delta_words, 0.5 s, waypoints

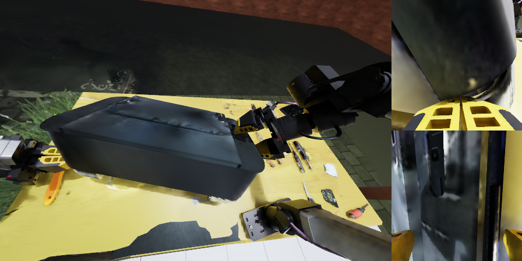R 174 268 135, -66 75 -3, 69 59 -42, 80. L -298 338 92, 96 16 24, 25 -4 -97, 0. Camera 454, 10 86 51, 99 -12 0

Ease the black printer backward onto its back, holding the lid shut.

R left 12 up 31 away 58 tipnear 1 cw 3 tipleft 5 close 2 L right 14 up 75 away 34 tipaway 10 cw 2 tipright 4
